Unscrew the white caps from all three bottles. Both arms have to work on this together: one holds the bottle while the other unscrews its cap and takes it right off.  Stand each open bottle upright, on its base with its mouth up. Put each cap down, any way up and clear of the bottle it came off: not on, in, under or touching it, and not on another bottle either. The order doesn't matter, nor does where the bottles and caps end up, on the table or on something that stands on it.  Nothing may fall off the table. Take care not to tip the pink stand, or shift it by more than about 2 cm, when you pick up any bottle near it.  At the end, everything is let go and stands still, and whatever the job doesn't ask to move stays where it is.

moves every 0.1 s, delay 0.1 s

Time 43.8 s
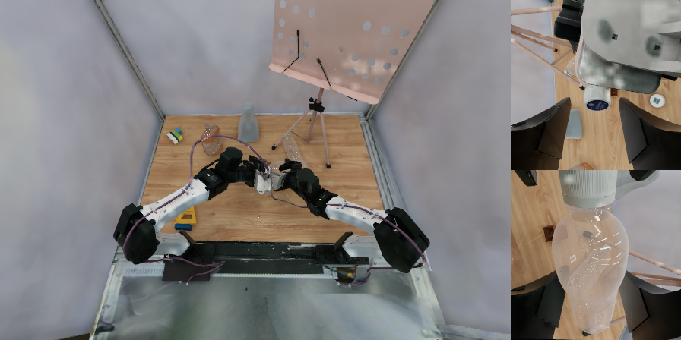C561 R521702367444532577524417551058 L504690357585545529489568427030

L499500500500500500469
L500500500500500500471
L500500500500500500471
L500500500500500500471
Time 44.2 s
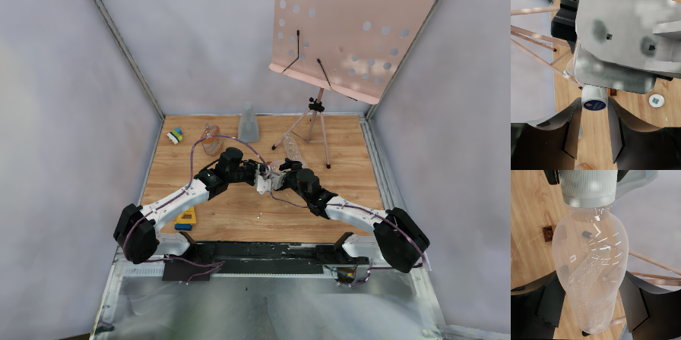C561 R521702367444532577524417551058 L504690357585545529489568427029

L500500500491495497490
L500499500481491493490
L500499501466483488490
L501497501454478484490
L500497501446474481490
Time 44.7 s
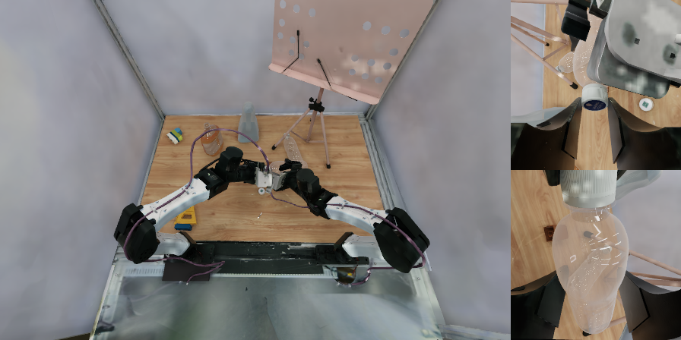C561 R521703367444532577523418552058 L504690356584545529502551414029

L499497501441471479490
R498498499 L499497500440470478490
R499499499 L499497500439470478490
L498497500439470479490
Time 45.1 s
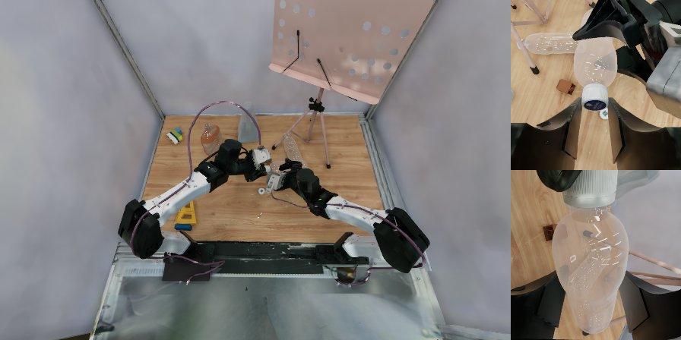C561 R521703367445532577523418552058 L504690357585545529533498406029

L498498500438470479490
L498498500438470479490
L498498500438470479490
L498498500438470479490
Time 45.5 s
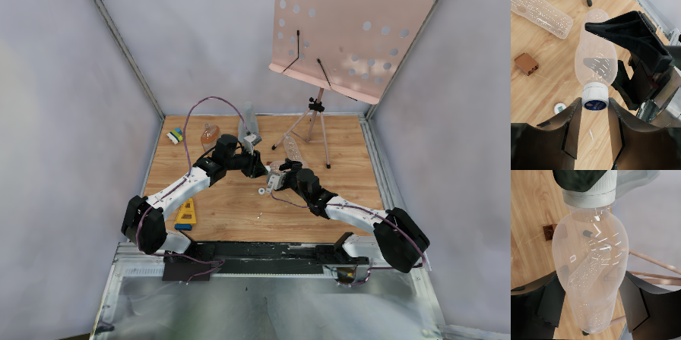C561 R521703367445532577524418551058 L504690357585545529552444436029

L499499500439470478490
R498499499 L500500499448475481490
R498499499 L501500499458480484490
R498499499 L497498498473488489490
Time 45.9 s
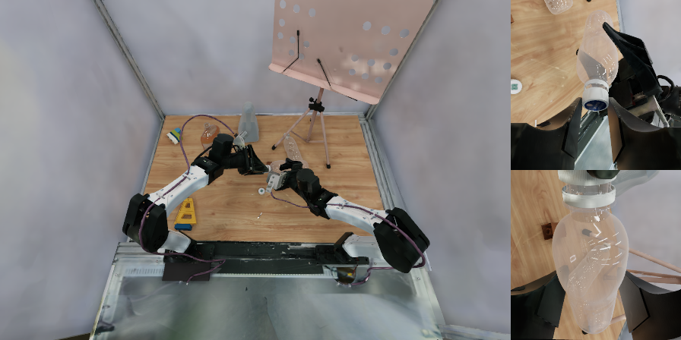C561 R522703367446532577524417551058 L503690357584546530551415487029

R498499499 L493496496484494493490
R498499499 L487493494492498496490
L482490492496499497490
L480489492498500498490
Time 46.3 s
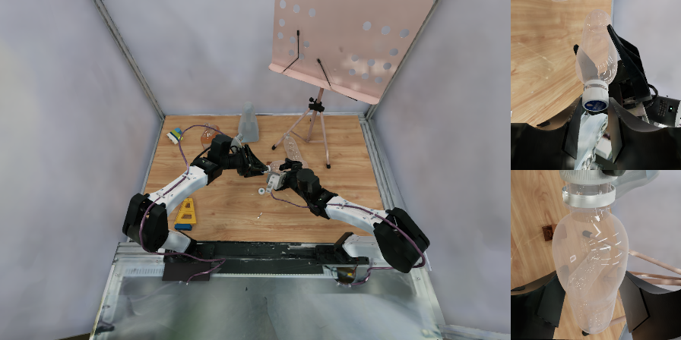C561 R521703367445532577524418551058 L502689356585545528547412501029

L481490492
L487495492
L492502490497502501490
L494504490496502501490
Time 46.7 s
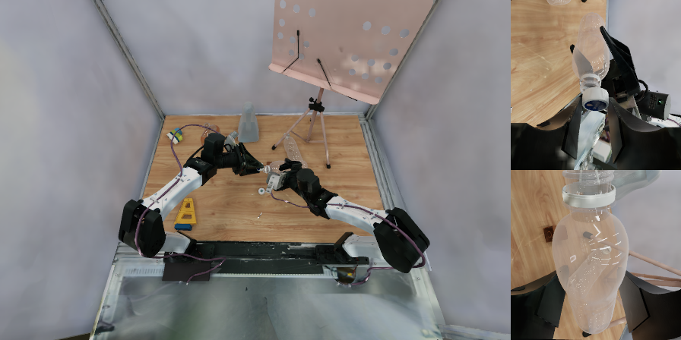C561 R521703367444532576524418552058 L499686357585543531546411501029

L494503491497502501490
L494503492498502501490
L495502492
L495502493
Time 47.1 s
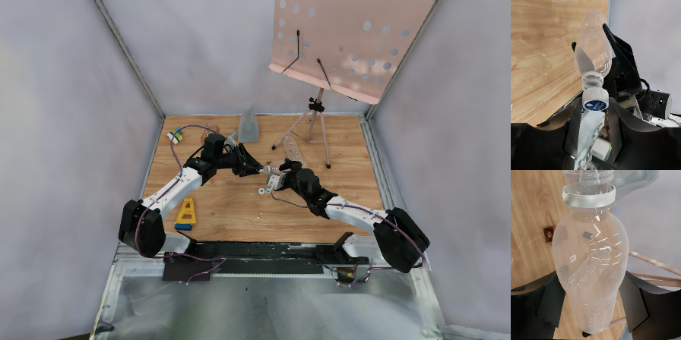C561 R521703367444532576523418552058 L498686356584545530546411502029

L496502495
L498502497
L499502499
hold
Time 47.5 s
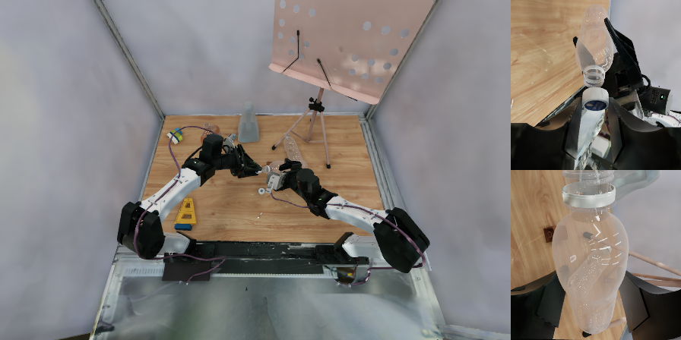C561 R521703367444532576523418552058 L497686355585545528546411502029

hold
hold
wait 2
R498498507498502505490 L488504497498496502490
R495496514496504510490 L475508494497493505490
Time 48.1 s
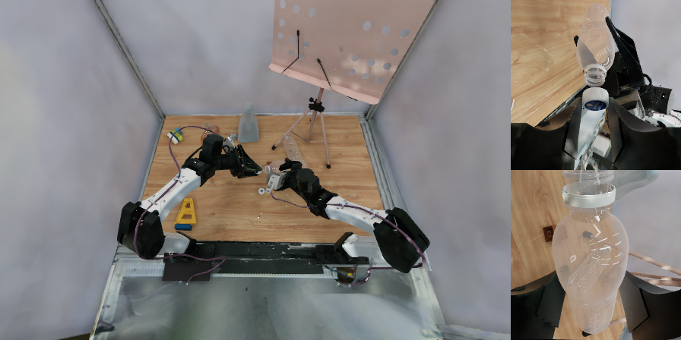C561 R521703367444532577524418552058 L497687354585545528547412502029

R495494523492506517490 L454510484496488509490
R495492530489508522490 L439509477497485511490
R486484538488507528490 L442523474494485517490
R471477540489504533490 L450540473489487522490
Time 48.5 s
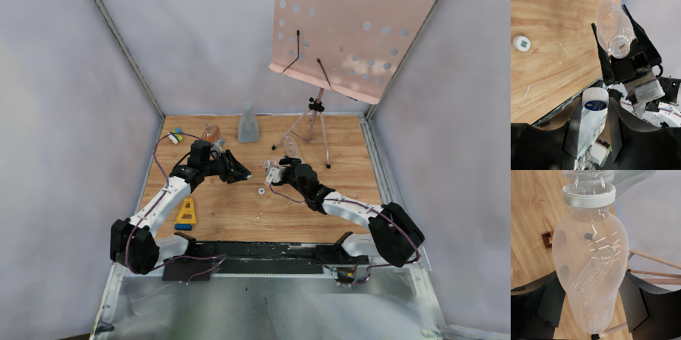C561 R520702374446531578538427556058 L481687349578550538551414509029

R448473538491499535490 L470559479483492527490
R436473534492496535490 L480572484479495530490
R430479532493496535490 L484573487479496533490
R426484531493495536490 L484570486481498534490
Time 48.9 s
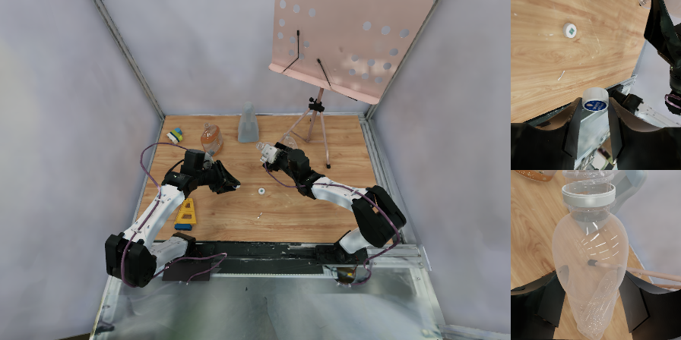C561 R506696386440522577558445560058 L475702343562572532568431524029

R428494532492496537490 L474562483482497536490
R434502536491498537490 L465554481484495536490
R440506539492499538490 L457547476483495537490
R442507540494499538490 L452542471482496538490
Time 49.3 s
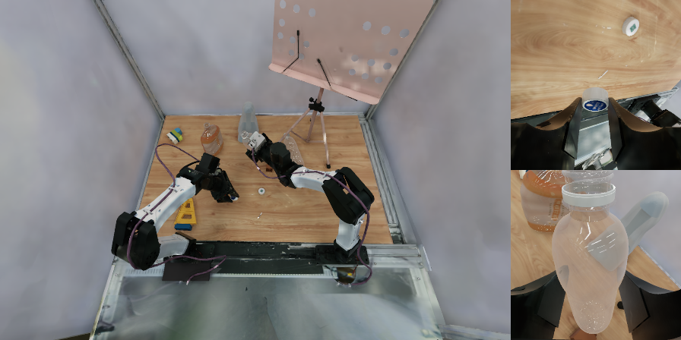C561 R486700397435510575570471565058 L469718338537591519584459535029

R446515534497499536490 L452545468481497537490
R450522528499498533490 L454548467481498535490
R468522516500498524490 L465544475486499527490
R483517507501499517490 L475538483491499519490
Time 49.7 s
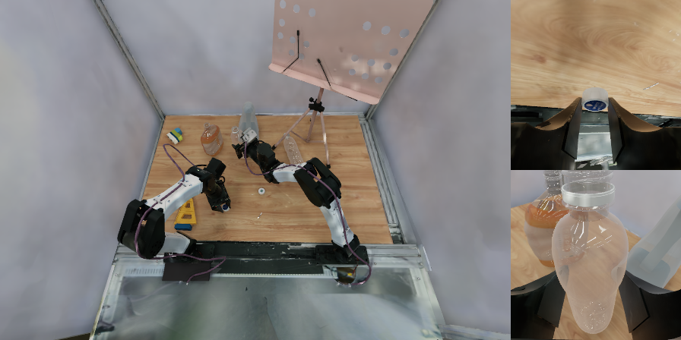C561 R470712407433496574574494567058 L458731330510600502591490539029

R496507502502500511490 L485529493496499512490
R500498503504500510490 L491524499499499508490
R500503502504500507490 L494521501500499506490
R500509502502500505490 L495518501500499506490
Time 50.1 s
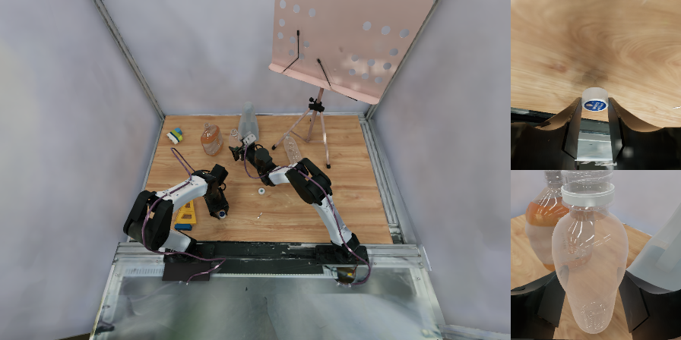C561 R469714407434491574575499567058 L456738327504600498592497539029

R500509502502500503490 L495512500500498505490
R500503502502500503490 L495508500500498505490
R500503502 L494506499499499506490
R500503502 L494505498499499506490
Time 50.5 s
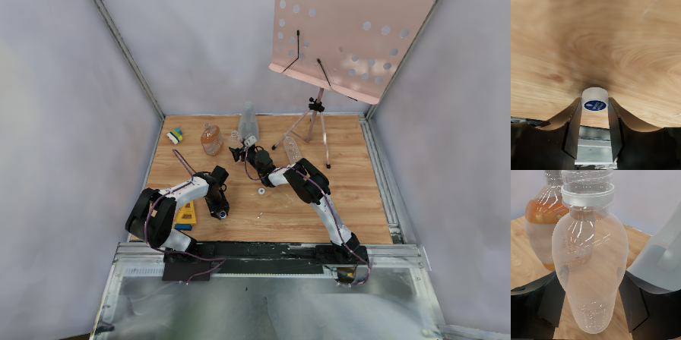C561 R469715407434489574575499567058 L456740328505600500592496539029

R500504502 L494505497499499506490
R500503502 L493505497499499506490
R500504502 L494505497499499505490
R501504501 L495504497498498504490
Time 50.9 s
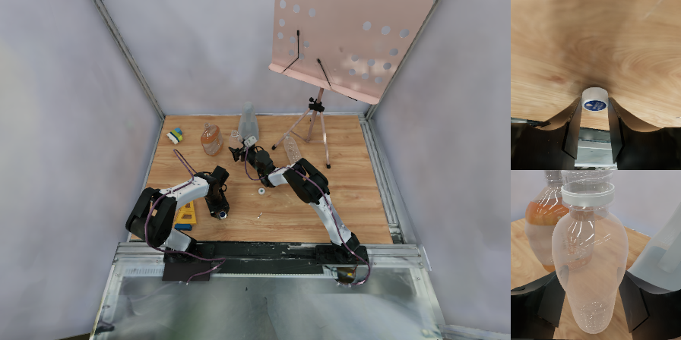C561 R468715407434487574575499567058 L455741328502600500592498539029

R501503501 L497502497499498503490
R501503500 L497501498
R501503500 L498501499
R501503500 L498501499
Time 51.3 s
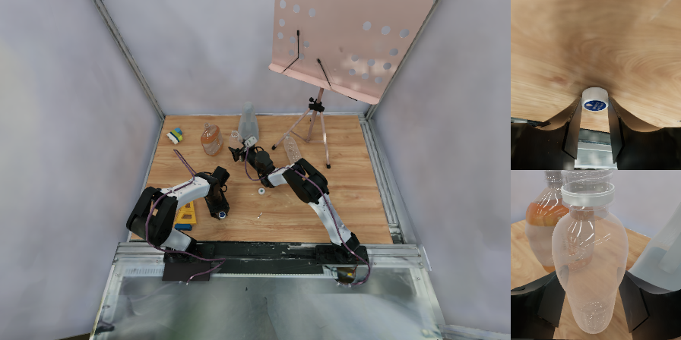C561 R468715407434486574575499567058 L455741328501600500592499540029

R501503500 L498501499
R500503500 L498501499
R500503499 L498501499
R500503499 L498501499
R500503499 L498501499
R500503500 L498501499
R500503500 L498501499
R500503500 L498501499
R500503499 L498501499
R500503499 L498501499
R500503500 L498501499
R500503500 L498501499
R500503500 L498501499
R500502500499500499533 L498501499499501501523
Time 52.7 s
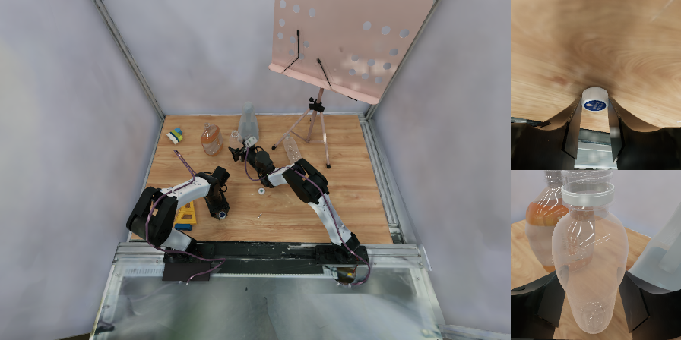C561 R468716407434487574575499567058 L455741328501600500591499541029

R500502500499500499533 L498501499499501501523
R500502500499500499531 L498501499499501501522
hold
R500496500
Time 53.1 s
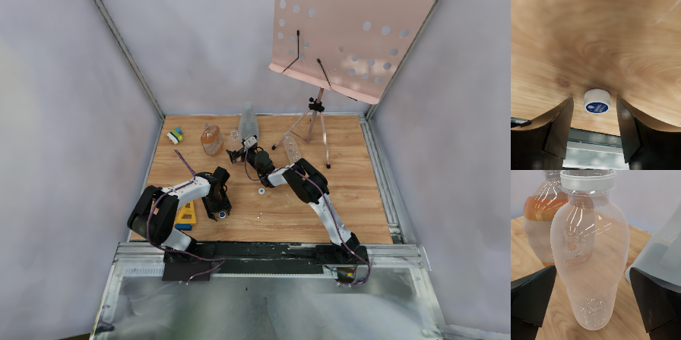C561 R468717407434489574575499567090 L454742328499600499591501541050

R500496500
R500495500
R506494493 L500492499
R512492487 L500486499
R521486476 L501476499
R527469470503500503500 L503466503
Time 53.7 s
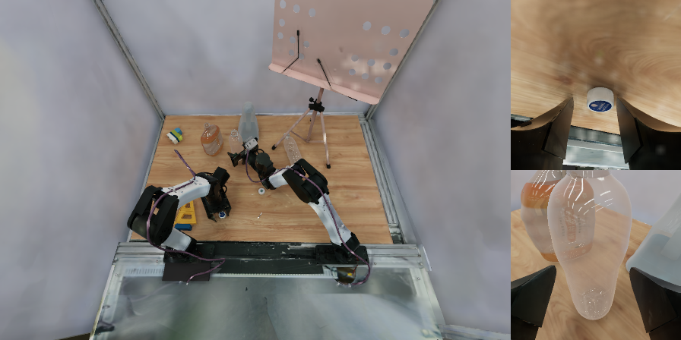C561 R472725404433496574574500567090 L453741326498600496591504541050

R532445468506501505500 L504464506503501498500
R535428469507502507500 L503467504503500498500
R540441483501508500500 L501478501
R545463496494513493500 L501486499
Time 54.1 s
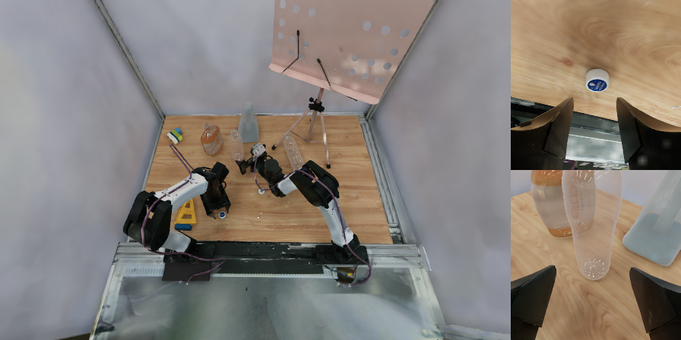C561 R482717392434498575575500566090 L454732328499600498591502541050

R548487512487518485500 L502491502
R554510519481521479500 L503492504
R560521520477523475495 L504492505503500498500
R561519519477523473495 L504492506503500498500
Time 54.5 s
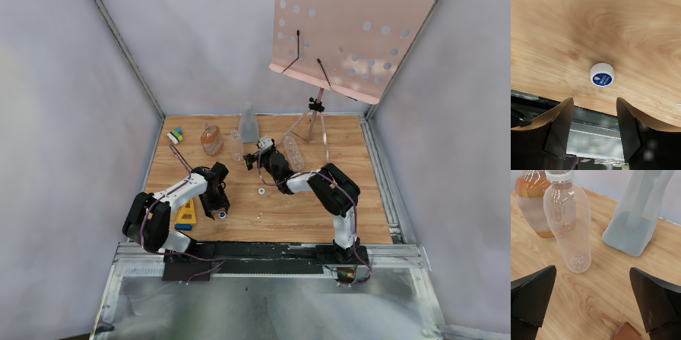C561 R493714395447517583584498554089 L453732326498600496591504541050

R561508517478522473495 L504493506503500498500
R562500515479521473500 L503495504
R565499511479521473500 L502498502
R569501507478521472500
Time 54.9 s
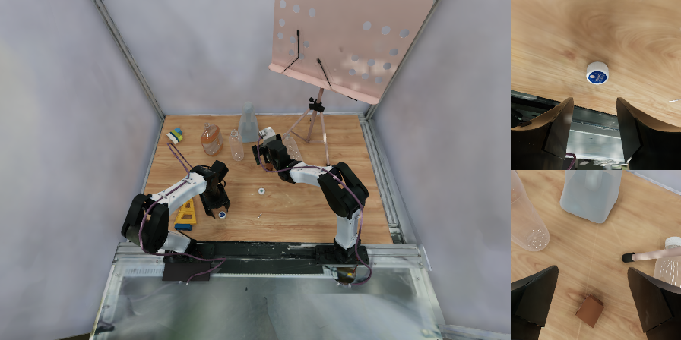C561 R507717401470544585591488539085 L454730328499600499591501541050

R571503502477521471500
R571504500476520471500
R565511503478518473500
R559523503478515475500
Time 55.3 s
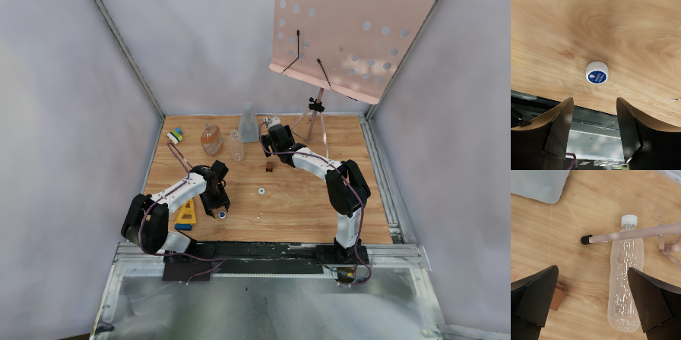C561 R522714406495562579593475526085 L454730328499600499591501541050

R546528501483511480500
R534524500488507486500
R522511499494503491500
R514499501498502494500
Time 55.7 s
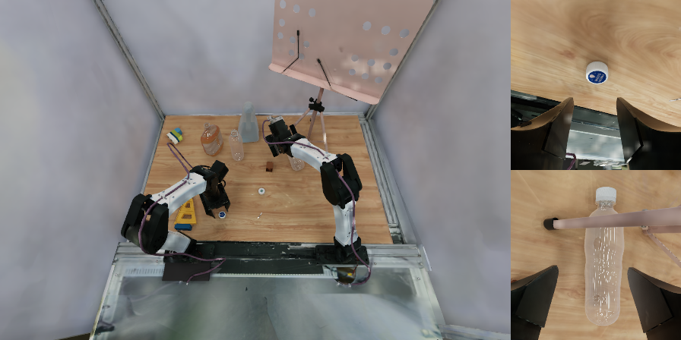C561 R531724406510573568591466523085 L454730328499600499591501541050

R511493504501502496500
R510492504501502496500
R510493504501502496500
R510493504501502496500
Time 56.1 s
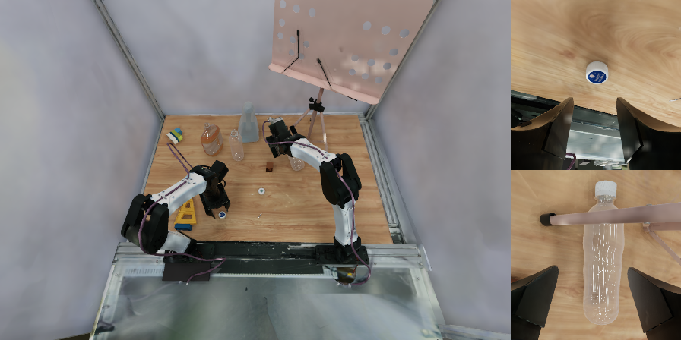C561 R532723406511573567591465523085 L454730328499600499591501541050

R509494504501501497500
R508497502
R505500500
hold
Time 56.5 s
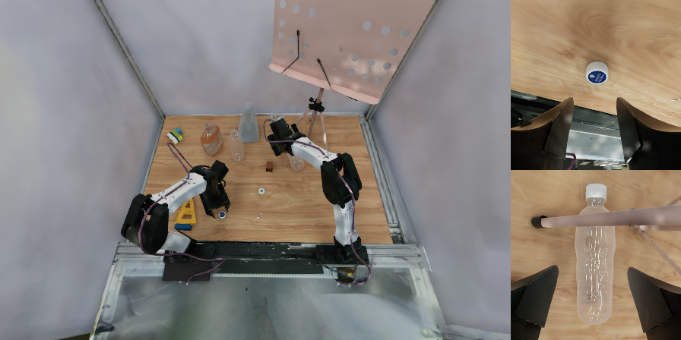C561 R534722407513572568590463522085 L454730328499600499591501541050

hold
R498500499
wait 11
R500502490497502497495
R501504481494503494495
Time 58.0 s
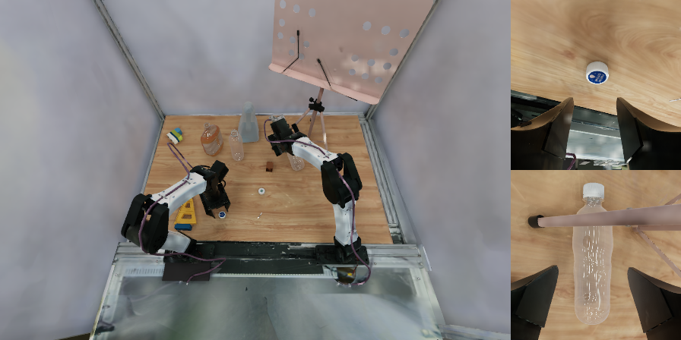C561 R534722407514572568590462522084 L454730328499600499591501541050

R506513483491505490495
R508520489490506487500
R510526504492506489500
R514533512495505492500
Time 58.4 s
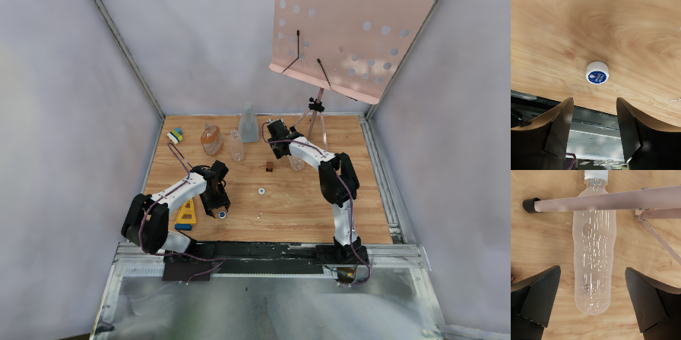C561 R535726404522576561587456523079 L454730328499600499591501541050

R515531513497504495500
R515523515499503497500
R513513517502503499500
R510507518503502500500
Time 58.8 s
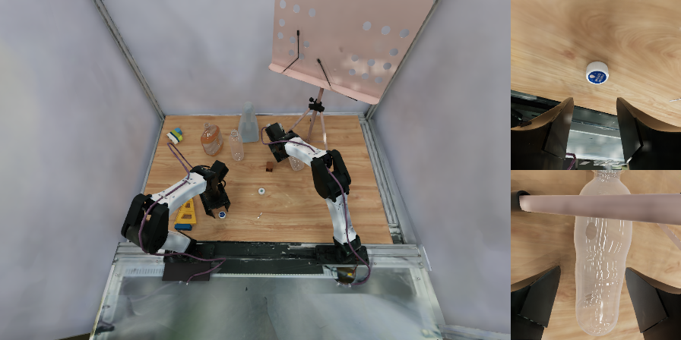C561 R538735405526579556585454524079 L454730328499600499591501541050

R505502515504501500500
R502500513503501500500
R502501511
R503501510
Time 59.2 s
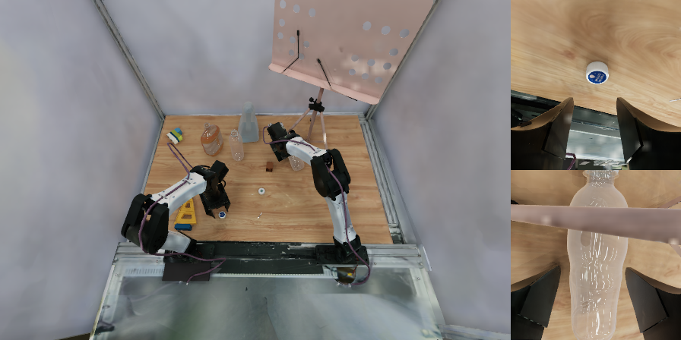C561 R538735407526578557586454523079 L454730328499600499591501541050

R504502508
R504501507
R504501506
R504500505
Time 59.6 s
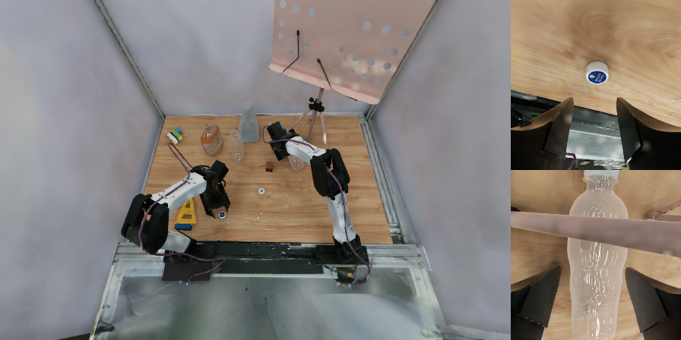C561 R538736408526578557586454523079 L454730328499600499591501541050

R503500503
R502500502
hold
hold
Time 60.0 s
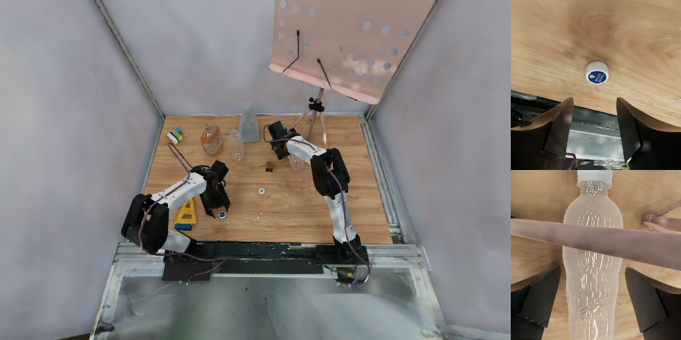C561 R539736409527577558586454522079 L454730328499600499591501541050

hold
hold
R500501499500500500460
R499501499500499500460
R500501499500500500460
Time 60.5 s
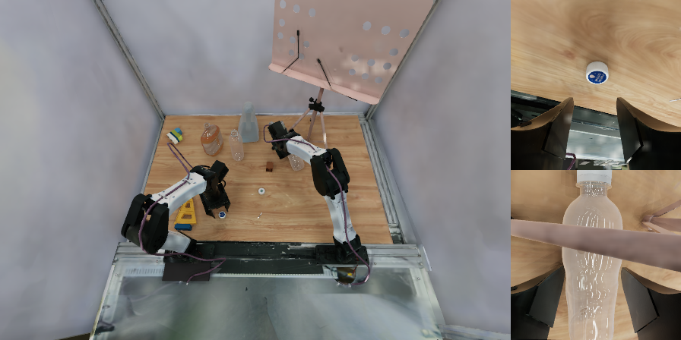C561 R539736409527577558586453522059 L454730328499600499591501541050

R500500499500500500460
R500501498500500500460
R500500498500500500460
R501497494
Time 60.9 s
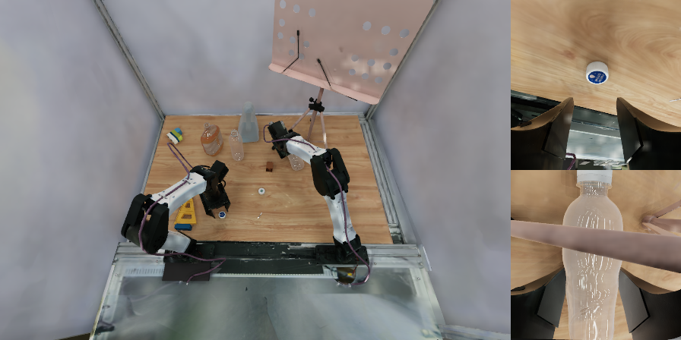C561 R539736409527577558586453522058 L454730328499600499591501541050

R503494489
R505488482
R506483474
R506477471
